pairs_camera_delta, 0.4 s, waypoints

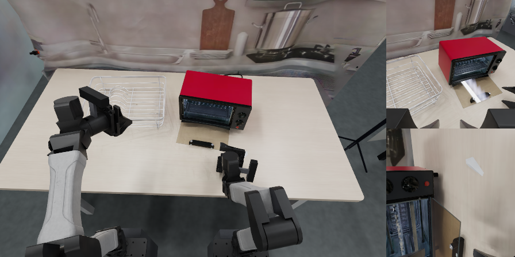R 121 101 944, 17 -42 89, -9 89 44, 71. L -230 -25 730, 53 -41 74, 83 40 -38, 30. Camera 892, 3 -57 -82

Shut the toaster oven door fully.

R: position x=+4 y=-16 z=+21 rotation rx=-0.2 ry=+0.0 rz=+0.2 | L: position x=+0 y=+0 z=+0 rotation rx=+0.0 ry=-0.1 rz=-0.1 grip=-1
